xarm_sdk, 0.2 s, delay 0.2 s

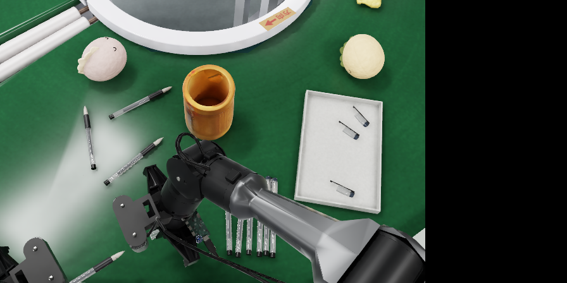R 241 63 71, -9 29 -95, -90 -44 -5, 12. L 137 222 77, 26 -30 -92, 82 57 5, 5. Camera 7 -9 850, 45 -1 -89, 0 -100 2
right.set_servo_cartesian([240.5, 63.0, 70.7, -177.3, 17.7, -63.2])
right.set_gripper_position(126)
left.set_servo_cartesian([137.5, 222.4, 77.1, 177.0, 23.2, 123.7])
left.set_gripper_position(51)

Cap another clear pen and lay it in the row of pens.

right.set_servo_cartesian([225.5, 72.7, 69.5, -179.9, 18.1, -62.1])
right.set_gripper_position(0)
left.set_servo_cartesian([135.8, 210.6, 72.0, 179.6, 23.0, 124.3])
left.set_gripper_position(0)
